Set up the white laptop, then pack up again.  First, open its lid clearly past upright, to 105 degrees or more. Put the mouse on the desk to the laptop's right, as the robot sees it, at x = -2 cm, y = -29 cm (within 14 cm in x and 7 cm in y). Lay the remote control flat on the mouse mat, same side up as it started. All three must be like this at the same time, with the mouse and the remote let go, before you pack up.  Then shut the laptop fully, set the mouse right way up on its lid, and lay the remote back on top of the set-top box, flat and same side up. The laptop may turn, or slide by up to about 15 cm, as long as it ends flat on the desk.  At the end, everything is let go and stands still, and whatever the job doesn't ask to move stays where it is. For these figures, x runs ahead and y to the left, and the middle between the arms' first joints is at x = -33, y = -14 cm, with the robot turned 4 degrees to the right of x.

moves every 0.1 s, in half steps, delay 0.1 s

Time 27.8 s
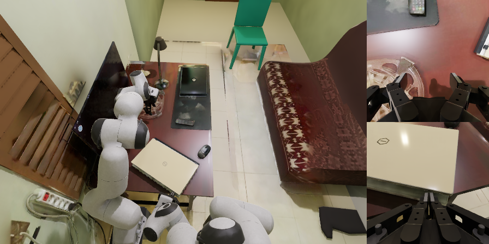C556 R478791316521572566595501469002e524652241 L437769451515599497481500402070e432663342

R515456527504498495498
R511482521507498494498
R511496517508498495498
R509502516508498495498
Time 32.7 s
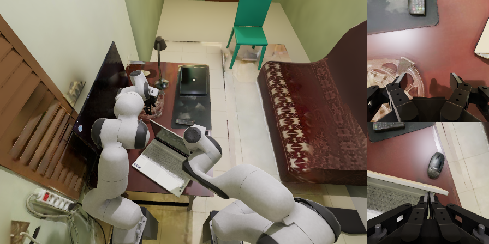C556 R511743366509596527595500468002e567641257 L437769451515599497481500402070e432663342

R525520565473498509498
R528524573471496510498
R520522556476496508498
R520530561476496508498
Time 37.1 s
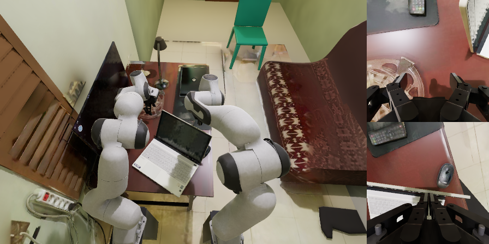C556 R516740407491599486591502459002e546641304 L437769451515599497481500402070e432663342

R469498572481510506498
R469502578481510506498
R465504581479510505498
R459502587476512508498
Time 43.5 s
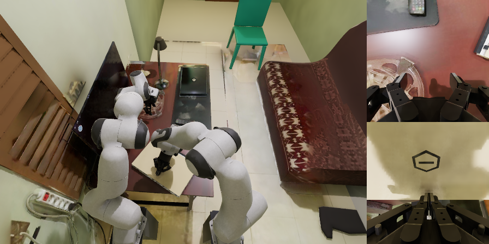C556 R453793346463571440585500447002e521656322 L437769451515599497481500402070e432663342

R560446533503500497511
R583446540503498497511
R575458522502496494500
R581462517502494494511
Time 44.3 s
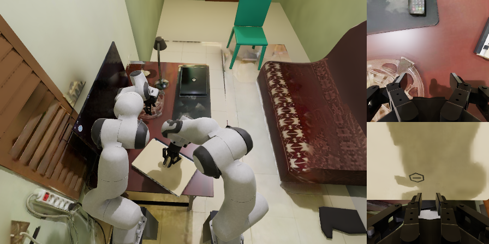C556 R468785359461573444583501444024e529652320 L437769451515599497481500402070e432663342

R584470514503494493510 L532506499
R593470520505492491510 L547510500
R575472511503492493500 L540510500
R578476514509494488512 L554514503
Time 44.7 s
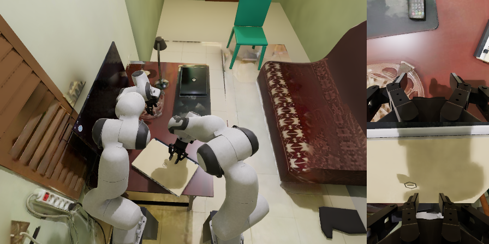C556 R477783364462575446583501444035e532651320 L441769451516599496481500402070e433663341

R582480516514496484511 L566520506
R592482523520498480510 L580524509
R574484513519498484500 L564524511
R575484515520500482511 L568528513
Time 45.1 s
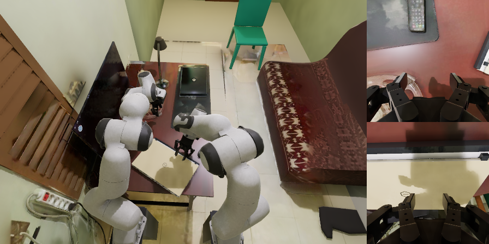C556 R488782370465580450583501444046e535649319 L450770449516599496480499402070e436663341

R581488517521500478511 L571528516
R591492525524502475510 L583530518
R573490517518502479500 L567524521
R575490517520502480511 L572524525
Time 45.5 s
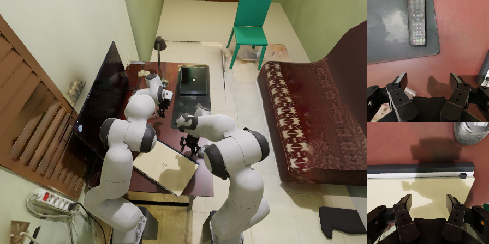C556 R498782376471587459582501443057e538647316 L461772448516599496480499402070e440665341

R580490521521502478511 L576526526
R589490529524504477510 L586528526
R570488518518504481500 L569524526
R570488518520504482511 L573526527502498501505
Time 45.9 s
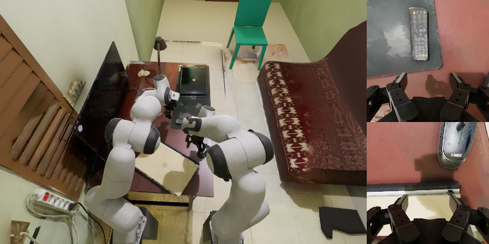C556 R508783382477592469581501442068e540646314 L471775448516599496480499402070e444667341

R568488517520502482511 L569526526502498501505
R568490517520502482510 L569524528
R563488515517502483500 L563524526
R549488506514502486500 L550520525
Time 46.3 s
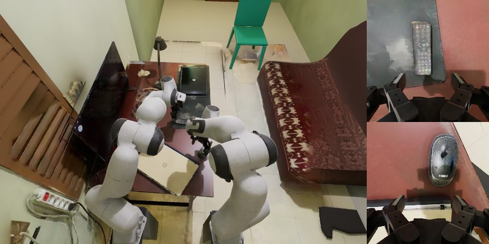C556 R517783387482596478581501441079e542645313 L481777448515599496480499402074e447670342

R540488502511502487506 L540518524
R534488500511502489506 L535516521
R530488499509502488506 L530514522
R529488498509502488500 L529512519
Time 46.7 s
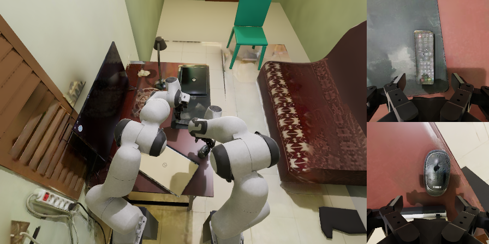C556 R522783390486598483580501440085e543644312 L487778449515599496480499402074e449673343

R527488497508502490500 L529512519
R525488496508500490500 L527514519
R527488495508500490500 L527514519
R524488494507500492500 L525514518
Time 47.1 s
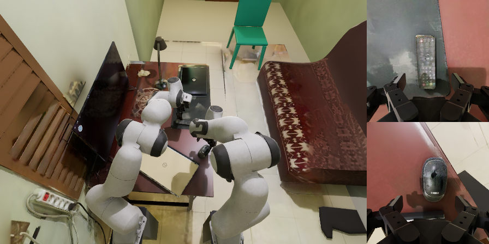C556 R525783392488598486580501439085e544644312 L489779449515599497480500402074e450674343

R518486492505500493500 L519512518
R513486488505500493500 L515510516
R509486486505500493500 L511510517
R509486486504500495500 L509508516
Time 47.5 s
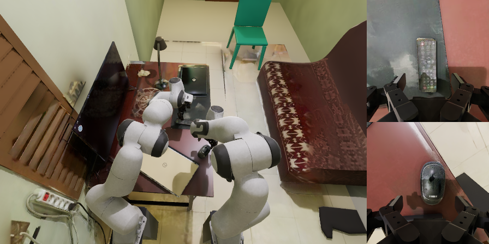C556 R527783393489599488579501439085e544644312 L491779449515599497481500402074e451675344

R507488486502500494500 L508508514
R505488487 L503506510
R503490491 L500504506
R500494494 L495500502
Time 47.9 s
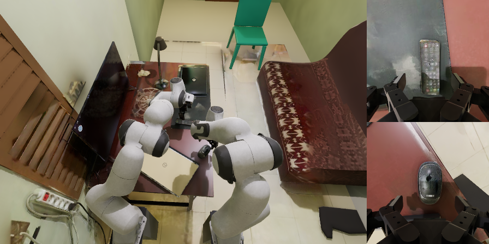C556 R528782392491599488579500439085e545643310 L493781451515599497481500402074e452677345

L496496500
R497504501 L496496499
R499506504 L497496497
R499506504 L500498496
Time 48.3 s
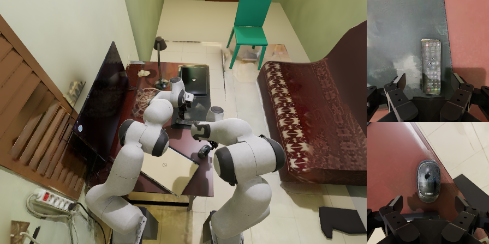C556 R528781391491599489579500439085e546642308 L493781452516599497482500402074e451678346

R500506504 L500498496
R500506504 L498498495
R500506504 L497498497
R500506504 L497498497
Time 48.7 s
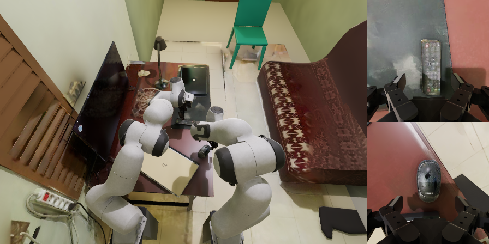C556 R528781391491599489579500439085e546642309 L493781452516599497481500402074e451678346

R500504504 L497498497
R500504504 L497498497
R499502504 L500498496
R498500506 L500498496
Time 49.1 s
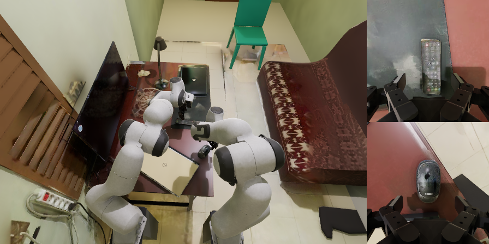C556 R528781391492599489579500439085e545643309 L493781452515599497481500402074e451678346

R498500506 L500498496
R498498506 L500498496
L500498496
L500498496
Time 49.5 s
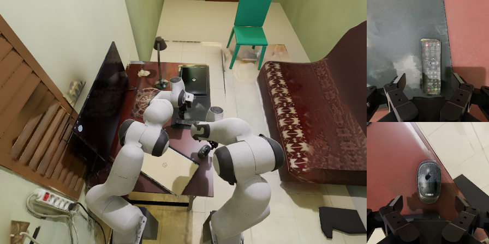C556 R528782391492599489579500439085e545643309 L493781452515599497481500402074e451678346

L500498496
L500498496
hold
hold
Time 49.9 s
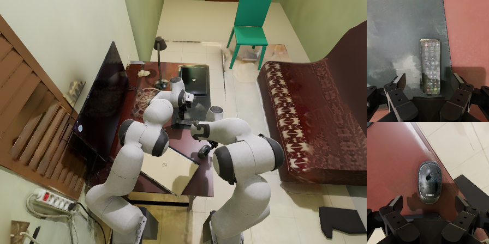C556 R528781392492599489579500439085e545643309 L493780451515599496481499402074e451677346

hold
hold
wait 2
R500530496 L496530500502496501500
R500560496 L493560497502494501500
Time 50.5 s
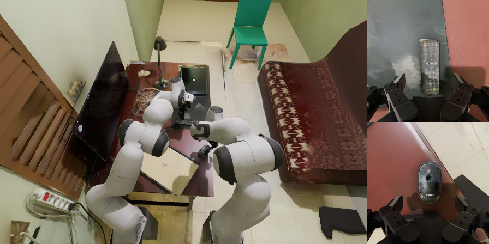C556 R528782391492599489579500439085e545643310 L493780451515599496481499402074e451677345

R500558496 L494558498502494501500
R498576499 L500578500
R496586500 L506590507503496499500
R494568504504500506500 L509578510503496497500
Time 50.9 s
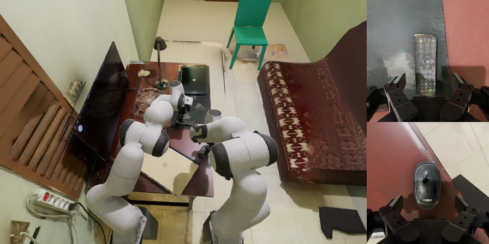C556 R528790390494599487579497439085e543646315 L491787449514599496483498401074e452678346

R496562505 L512574513503496497500
R497552507 L513566516502496494500
R497534509505500504500 L513546518502496494500
R498518510505500504500 L514532520503496493500
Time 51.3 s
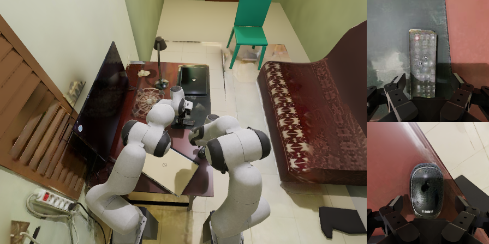C556 R528799389493599487579497439085e540649321 L490797447512599496484498401074e453681347

R498506512505500504500 L514520520503498493500
R496500511505500504500 L514514520503498493500
R497498509505500504500 L514514520503498493500
R497500507505500504500 L514514520503498493500
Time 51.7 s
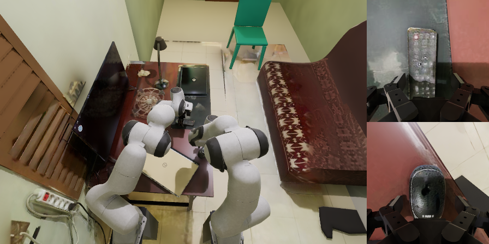C556 R528801390494599487579497439085e539651323 L490798447512599496484498401074e453682347

R498500506505500504460 L512514519502498494460
R499500502503500503460 L509512516501500496460
R500502500501500503460 L506510513501502498460
R501502496500500500460 L501504509501502498460
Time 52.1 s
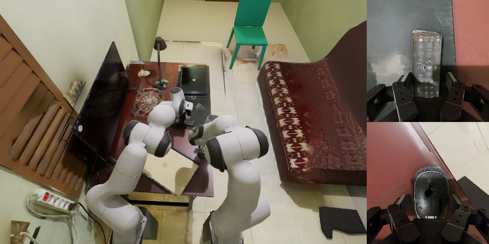C556 R527801391492599489579500439063e539651323 L492800449515599498486500401051e454684348

R502498494500500500460 L499500504501502498460
R502498494500500500460 L500500500500502500460
R502498494500500500460 L498500499500502500460
R502498494
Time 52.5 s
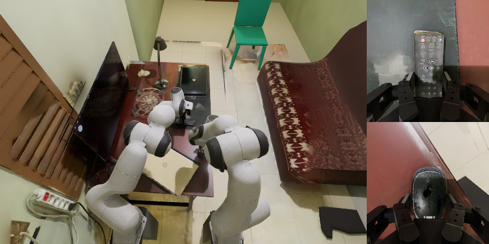C556 R527801391491599489579500439057e539651323 L492800450515599498486500401045e453685349

R502498494
R502498494
R502498494
R502488494 L498474499
R502478494 L498448499
R502466494 L491420490
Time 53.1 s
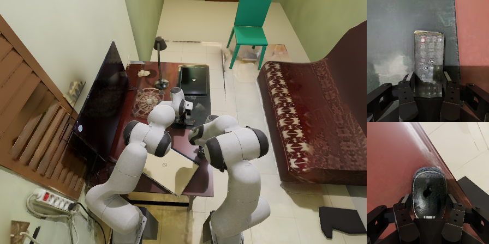C556 R527801391491599489579500439057e540650322 L492800450515599498485500401045e453685349

R502454494 L482398478
R502448494 L475388465497502501490
R503442493 L456398441495506502490
R505438491 L438414419494510504490
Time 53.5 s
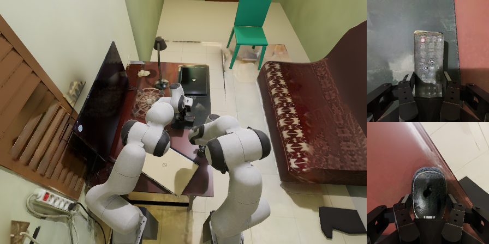C556 R527797391490599490579502439057e540649320 L492790453517598500485503401045e452680347

R508438490 L427432404493512506490
R511440489496500494490 L420446393493512506490
R511446489496500494490 L422454394495510507490
R509452488496500494490 L429460403498508506490
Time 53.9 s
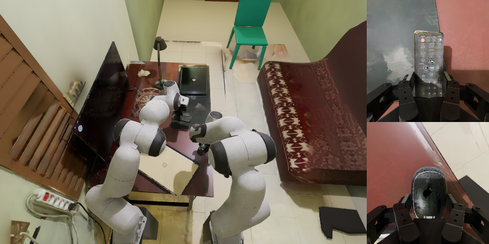C556 R527791392489599490580503439057e542646316 L485782446517598498479501402045e448670342

R509460488496500494490 L438466415498508506490
R509468488496502494490 L452470429500506506490
R511472489496502492490 L459474438500504506490
R511474489498502493490 L463476446
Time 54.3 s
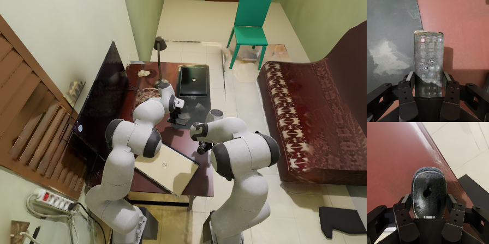C556 R526787392489599490580503440057e544645313 L478779438517598496475500403045e445663337

R511474489498500493490 L466478449500504504490
R511474489498500495490 L467478451
R510474491496500494490 L466476453
R510474491496502494490 L468476454
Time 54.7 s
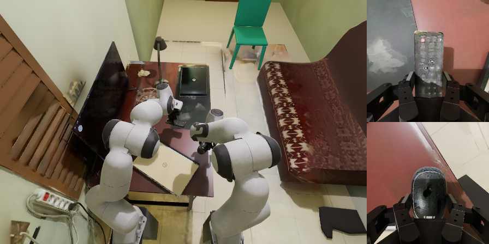C556 R527786392489599490580503440057e544644312 L475778435517598496474500404045e444660335

R510474491496502492490 L467476456500502504490
R509476493496502492490 L469478457
R509478493496500492490 L474478460
R509480493496500492490 L477480464
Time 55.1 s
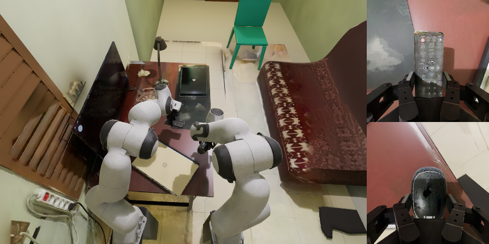C556 R527784391489599490579503439057e545644311 L473778433517598496473500404045e443659333

R509482493498500493490 L480482467
R509482493498502495490 L481482470
R509482493498502495490 L481484471
R507484492498502495490 L483484472
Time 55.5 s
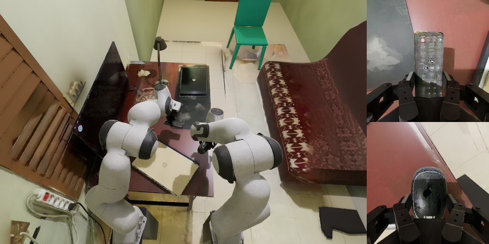C556 R527784391490599490580502439057e545643311 L473777432517598496473500404045e442658332

R502488494 L485484471
R500494496 L490488475
L494494481
R501504498 L497500490
